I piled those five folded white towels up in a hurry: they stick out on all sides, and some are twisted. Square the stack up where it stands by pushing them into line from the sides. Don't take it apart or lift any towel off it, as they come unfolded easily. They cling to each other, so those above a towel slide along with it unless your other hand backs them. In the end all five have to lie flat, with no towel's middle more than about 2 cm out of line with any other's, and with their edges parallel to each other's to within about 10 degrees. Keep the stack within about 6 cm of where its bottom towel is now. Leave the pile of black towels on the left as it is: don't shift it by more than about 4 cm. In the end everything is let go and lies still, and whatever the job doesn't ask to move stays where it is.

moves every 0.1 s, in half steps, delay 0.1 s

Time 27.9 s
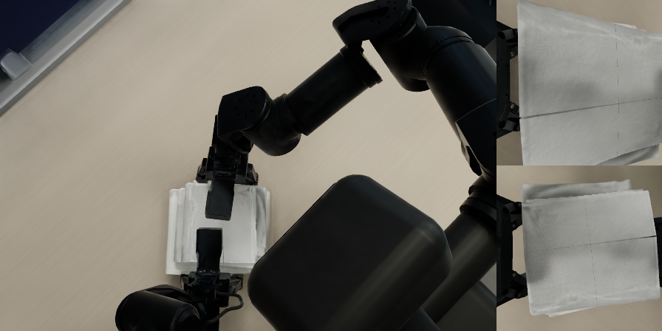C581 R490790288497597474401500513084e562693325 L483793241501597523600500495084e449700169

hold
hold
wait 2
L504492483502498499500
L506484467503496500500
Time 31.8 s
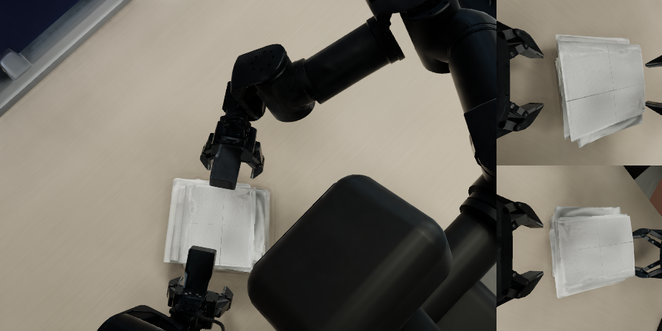C581 R494780295490591461403499523084e573688331 L477782235508595529597499475084e441687160

R566504511490540503500 L448488496504538502500
R566504505490540503500 L449490501503538500500
R566504492491538502500 L448490509503536500500
R565504488494538502500 L446492513503536500500
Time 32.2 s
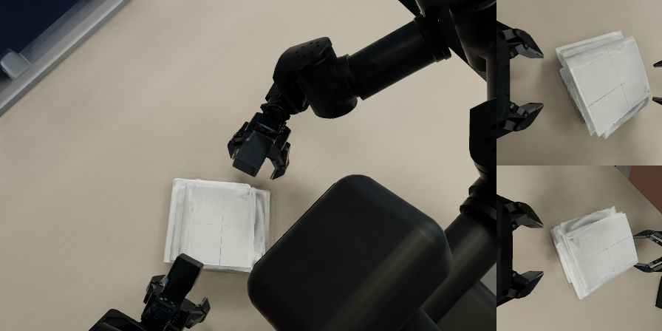C581 R506780296475588459413499550084e590686331 L468780234517594528586499449084e436678159

R562504478496538501500 L448496522503536500500
R562504475499540498500 L449500526503536500500
R555502466499538498500 L454500535503536500500
R551502461499538498500 L456500541503538500500
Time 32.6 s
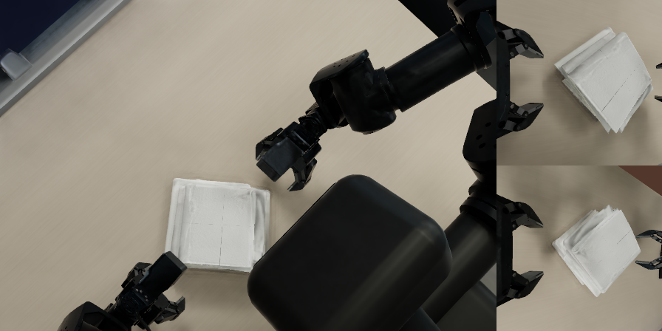C581 R516780292463587466431499572084e603685328 L459780237526594523569499428084e433675161

R545502458499538498500 L458500547503538500500
R541502456499536498500 L460500549502536499500
R536502452499536498500 L465498552503536497500
R533504452499538498500 L466498556504536499500
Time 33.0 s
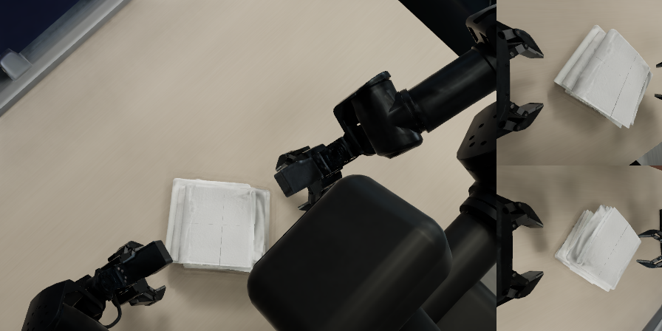C581 R524780284455586478454499589084e611685323 L452780246533593516546499411084e431677169

R529504447499538498500 L471500560502536499500
R526502443497538497500 L480500563502538499500
R520502445498534494500 L485500564503534500500
R513502453499528493500 L489500553502528499500
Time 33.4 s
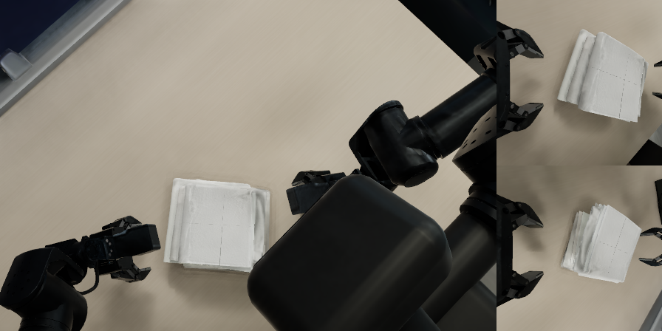C581 R529781275452587491480499598084e615689317 L448780256538592507520499402084e430680182

R508500462498522494500 L493498545502524499500
R505500478497512497500 L493498526500512500500
R503500485500510497500 L497498521500510500500
R501500486502512496500 L499500521502512499500
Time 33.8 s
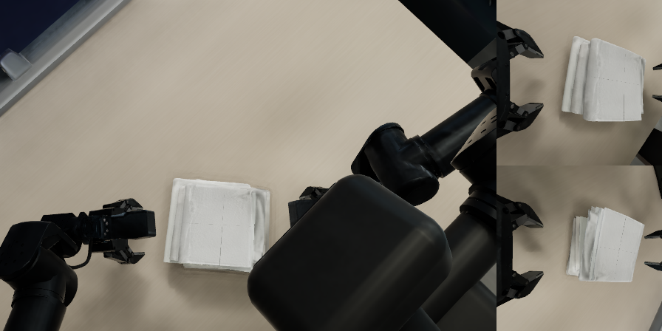C581 R530781269454589497494500600084e616694312 L447780263540592502506499400084e430681192

R500500482499512496500 L499498527502512499500
R500500484500510497500 L497498521500508500500
R501502489500510497500 L498498520500508500500
R503502487499510496500 L500500518500510500500
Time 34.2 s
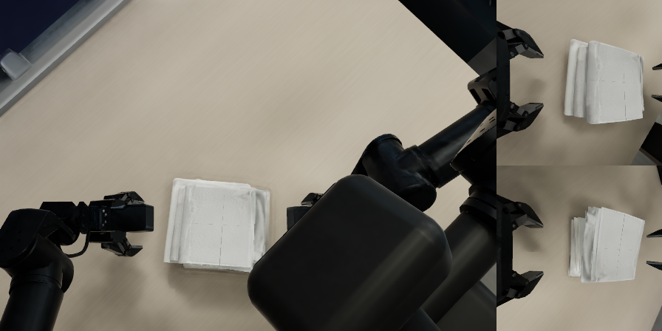C581 R530781265456590501501500600084e616697308 L446780266540591499499499400084e431682197

R501502489500510497500 L498500520503510500500
R501502492500506497500 L498498517503506500500
L498498510
R498500504 L501498507
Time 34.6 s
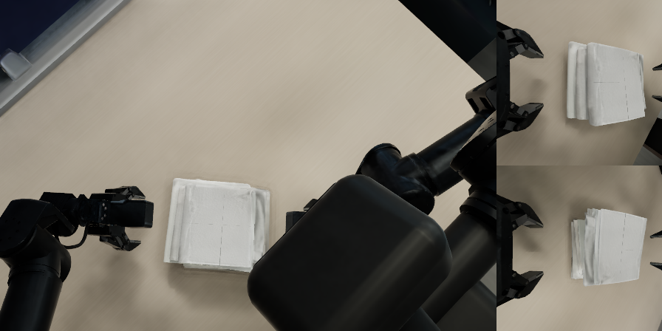C581 R531781263458591502507501600084e616699306 L446780269540591497493500400084e432683201

R501502504 L501500504
R501502504 L501498504
L501498504
L501498504
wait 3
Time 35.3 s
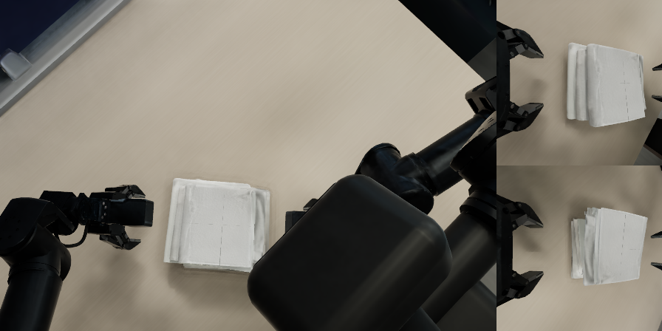C581 R531781263458591503507500600084e614700305 L446780269540591498493500400084e432683201

hold
R478514505500498487500 L517510502500502503500
R455530508500496474500 L532522505499504508500
R423534514499496477500 L544524503499506508500
R423538514499496477500 L544518500501504507500
R449524511500498487500 L526510497
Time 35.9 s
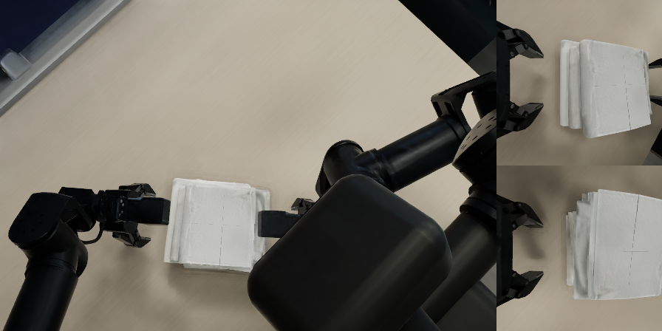C581 R525788264475597501504500600084e602708302 L451783270535594497491500400084e433684202

R457510507501500494500 L522508495501502504500
R468510503500498490500 L517508496500502510500
R467504501501498494500 L527504496
R474500503 L525502495
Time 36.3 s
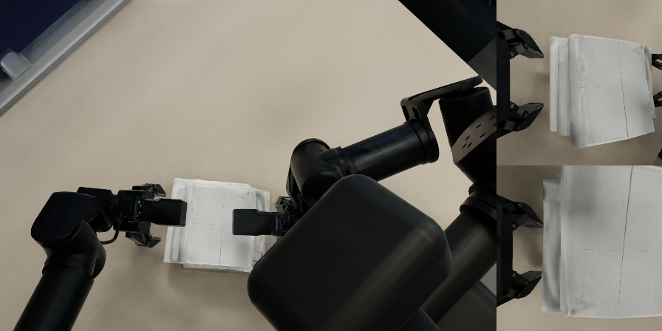C581 R517791265483599500503500600084e591712300 L456785270531595497490500401084e433685201

R490500500 L522502492
R496498498 L525502493
R497498497 L528500493
R497498497 L529500494
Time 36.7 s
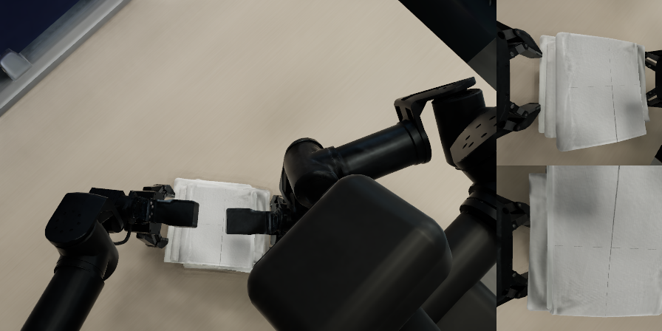C581 R515791266483599501503500600084e588713299 L461785270530595497490500401084e433685201

L531500493
L532500492
L529500492
L525500493
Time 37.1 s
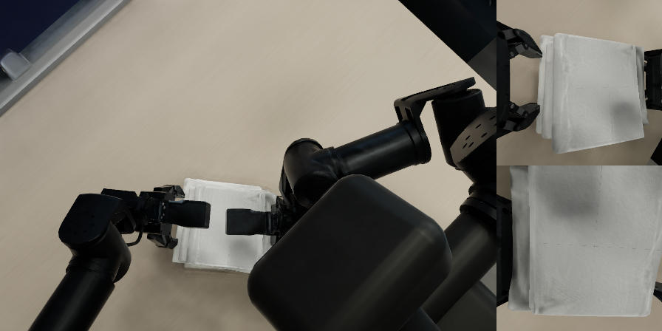C581 R515791265483599501503500600084e588713299 L466784270530595497490500401084e434686200

R507494502500498503500 L518502493
R517488502 L511502494
R523470502501498507500 L503502495
R520458502500496510500 L503502495
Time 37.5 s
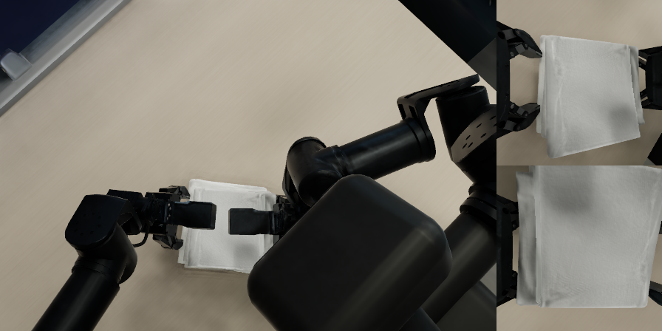C581 R517789266480598500502500600084e590712301 L468784269530595497490500401084e434686200

R517462504499496508500 L502502496
R504470505499498506500 L502502496
R497476503 L502502496
R494480502500498503500
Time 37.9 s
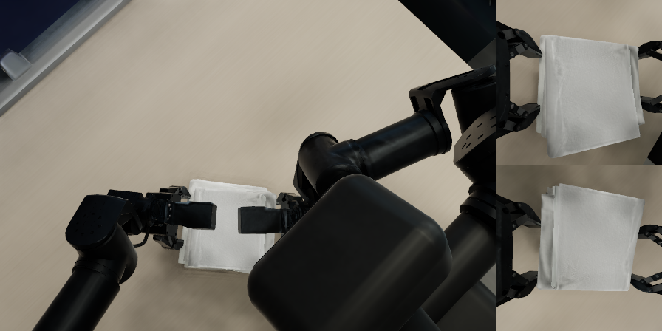C581 R518782266475597500499500600084e595709303 L468784269530595497490500401084e434686200

R488490502
R488498502
R486500501
R486500501
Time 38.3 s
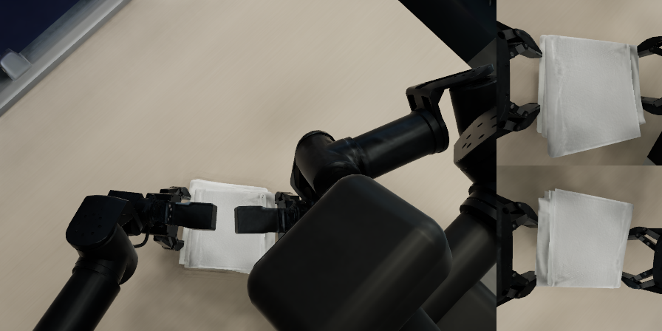C581 R516780266474597499499500600084e594710304 L468784269530595497489500401084e434687200

R488500502
R491500502
R493502501
R496502501
